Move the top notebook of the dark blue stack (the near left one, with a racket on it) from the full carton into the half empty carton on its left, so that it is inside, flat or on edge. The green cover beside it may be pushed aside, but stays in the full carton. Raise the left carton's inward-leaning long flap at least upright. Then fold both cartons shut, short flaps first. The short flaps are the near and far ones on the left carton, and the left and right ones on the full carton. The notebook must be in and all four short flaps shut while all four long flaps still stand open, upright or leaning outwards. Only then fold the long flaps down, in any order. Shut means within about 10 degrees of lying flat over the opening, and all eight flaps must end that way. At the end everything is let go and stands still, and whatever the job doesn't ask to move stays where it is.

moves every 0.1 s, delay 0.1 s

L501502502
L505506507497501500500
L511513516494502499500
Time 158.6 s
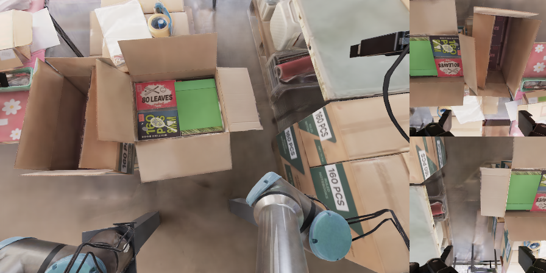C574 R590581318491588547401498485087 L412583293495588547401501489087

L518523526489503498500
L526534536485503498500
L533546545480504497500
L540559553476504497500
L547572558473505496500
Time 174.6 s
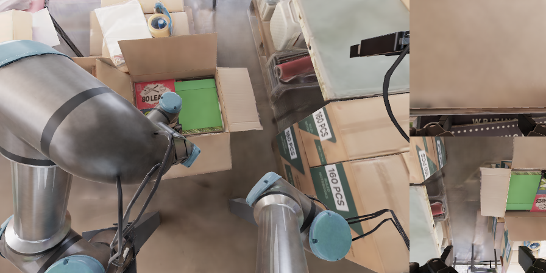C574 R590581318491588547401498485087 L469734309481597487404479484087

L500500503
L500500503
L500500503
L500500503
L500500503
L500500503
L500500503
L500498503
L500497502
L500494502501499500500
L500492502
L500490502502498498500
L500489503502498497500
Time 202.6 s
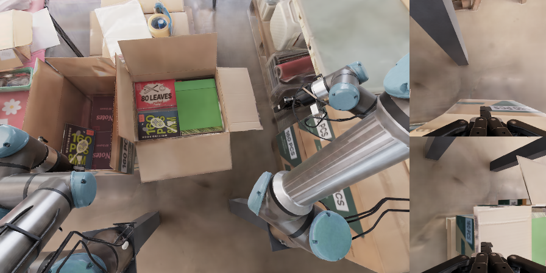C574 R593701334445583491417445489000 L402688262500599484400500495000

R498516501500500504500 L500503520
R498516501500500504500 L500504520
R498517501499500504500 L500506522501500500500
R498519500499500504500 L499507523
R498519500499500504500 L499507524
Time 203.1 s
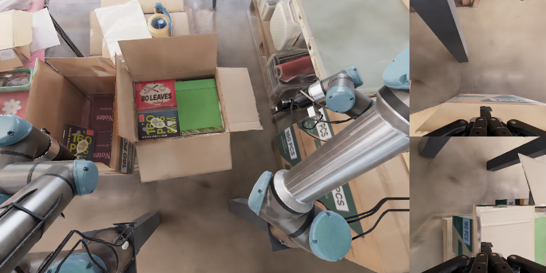C574 R592707334442581490420441489000 L402690269500599484400500496000

R498520500499500504500 L499508524
R498518500499500504500 L499507522501500500500
R498518501500500504500 L499509521502500500500
R498518501500500504500 L499511520
R498519501500500505500 L500513520
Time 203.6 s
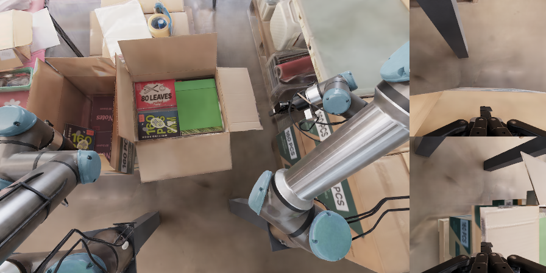C574 R591712334438578490423438490000 L401692275500599485400500496000

R498519500499500505500 L500515520502500500500
R498519500499500505500 L500515520503500500500
R498519500499500505500 L500516520
R497519500499500504500 L499516520
R497520500499500504500 L499516520503500500500
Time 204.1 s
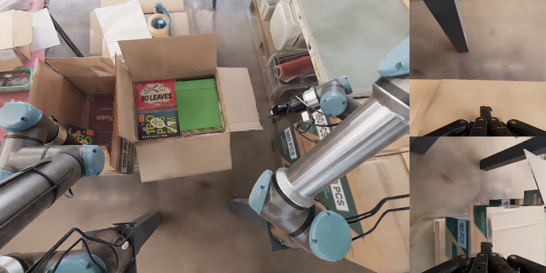C574 R591717334435575489426434490000 L401696281500599488400500496000

R498516500499500504500 L499513516
R496515500499500505500 L499514514
R494514499499500507500 L500516513502500500500
R491515499499500509500 L500518512
R490515499498500510500 L500520512503500500500
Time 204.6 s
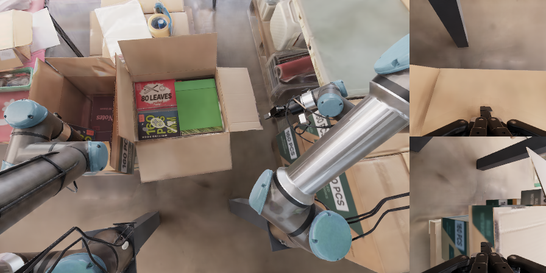C574 R590722334431571489429430491000 L401700286500600490400500496000

R489515499498500511500 L500521512
R489515498498500511500 L499522512503500500500
R491512499499500508500 L500517509
R490510498498500509500 L500518509
R488508498498500511500 L500518508502500500500
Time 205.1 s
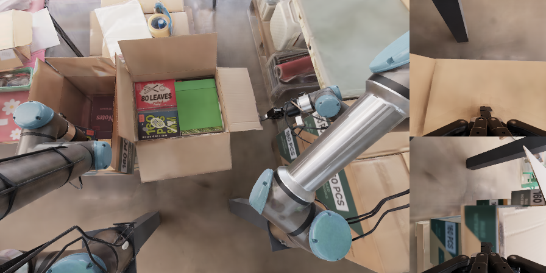C574 R586727333423563487438422492000 L401707289500600493400500496000

R486508498498500513500 L500520508503500500500
R484508497498501514500 L499522508503500500500
R485507498498501513500 L499520507
R488505498498501511500 L500516504
R491504499498500508500 L500513503
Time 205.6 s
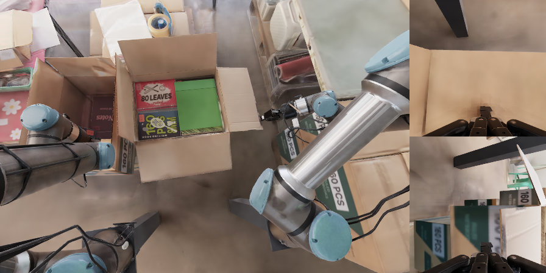C574 R582729333416552487448415494000 L401713292500600496400500496000

R494503499499500505500 L500508502
R496502500499500503500 L500505502
R498489500500500501500 L498491520
R500476500500500498500 L496478539
R501464501501500496500 L494466556499500500500
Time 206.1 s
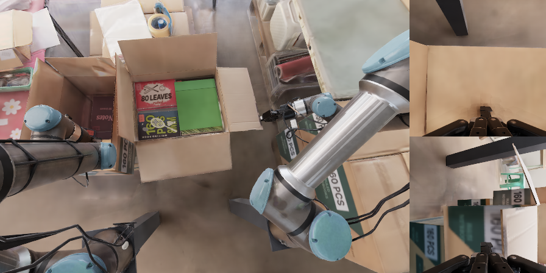C574 R581729332414548486452413495000 L401714294500600496400500496000

R501456501501500494500 L493457568
R500452500501499491500 L493453574498500500500
R499451500501499490500 L492450576
R498462500501499491500 L494461558
R496462500502500490500 L494460559498500500500
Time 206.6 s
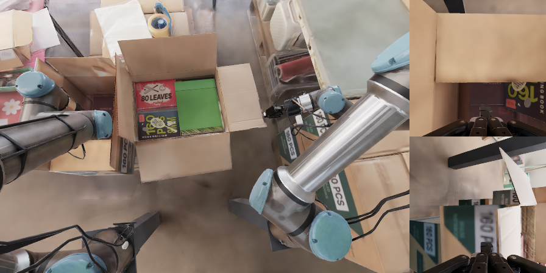C574 R581715333418555487445417494000 L399701315500600494400500496000

R493461499502500489500 L494460560498500500500
R489457499502500488500 L493456567497500500500
R486453498502500486500 L492454572497500500500
R479451497502500486500 L492452575497500500500
R474450496503500485500 L492451576497500500500
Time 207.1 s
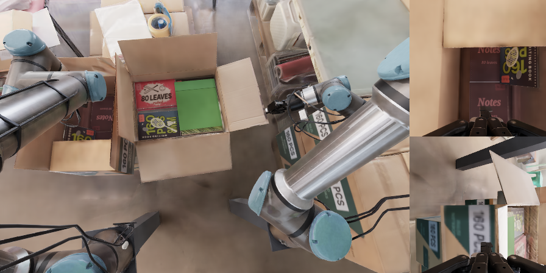C574 R578703332425565488436424492000 L397689334500600492400500496000

R468450495503499485500 L492451577497500499500
R463450494503499484500 L492451577497500499500
R454450492503499482500 L492451577497500499500
R446450491503500481500 L492451577497500500500
R456462492503500485500 L494463558
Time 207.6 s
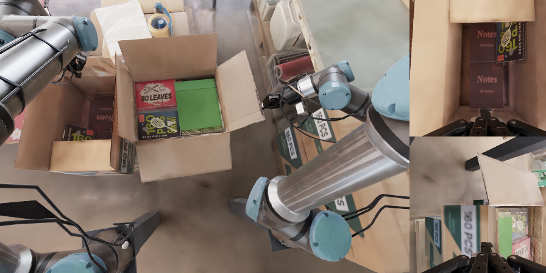C574 R569689331435576489425435490000 L395675356501599489400500496000

R468474494502500489500 L495475539
R482485496501500494500 L497486522
R491492498501500497500 L498493510
R496496499 L499497504
R498498500
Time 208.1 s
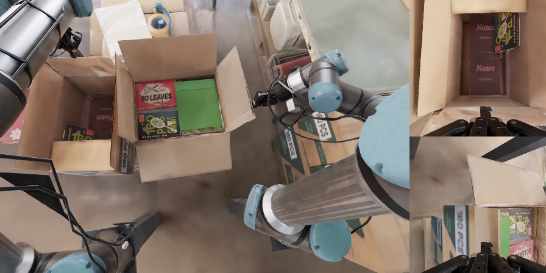C574 R559682329444582491419443489000 L394667368500599487400500496000

L500502497
L500503496
L500503496
L500502497
hold
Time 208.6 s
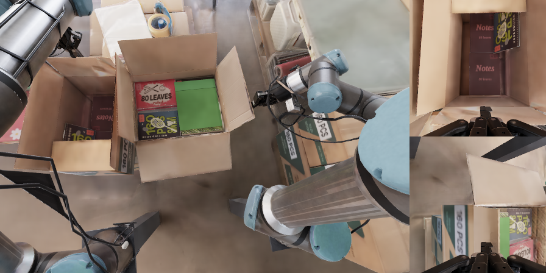C574 R559681329444583491418444489000 L393668368500599487400500496000

hold
hold
hold
hold
hold
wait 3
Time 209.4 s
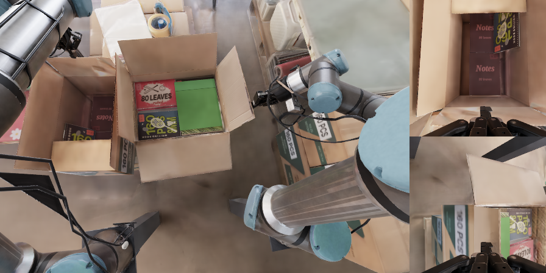C574 R559681329444583491418443489000 L393667368500599487400500496000

hold
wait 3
R495498499500500499500 L500506504
R490497498500500497500 L500509508
R485495497501500496500 L499513512
R482495497501500495500 L499515515
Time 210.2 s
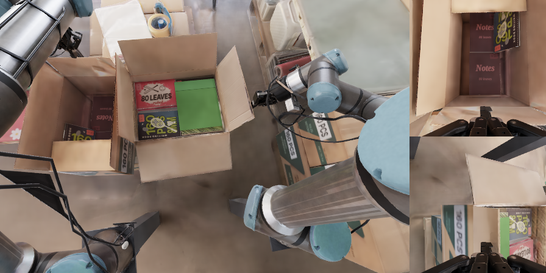C574 R558681329445583491418444489000 L393669369500599487400500496000

R481494496501500495500 L499516517
R480494496501500494500 L498516518499500500500
R480494496501500494500 L498516518
R480494496501500494500 L498516518
R483495497501500495500 L498514514
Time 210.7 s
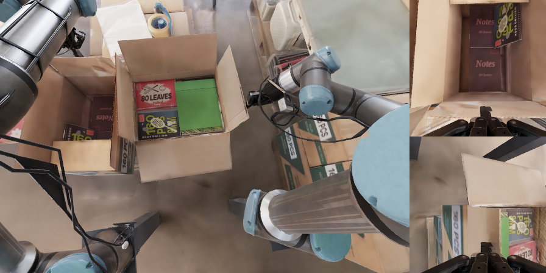C574 R552679328450586492415449489000 L393674374501599487400500496000

R483496497501500495500 L498513515
R482497497501499495500 L498512516
R481498496501499495500 L498513518
R480499496501499495500 L498513519
R479499496501500495500 L498513520
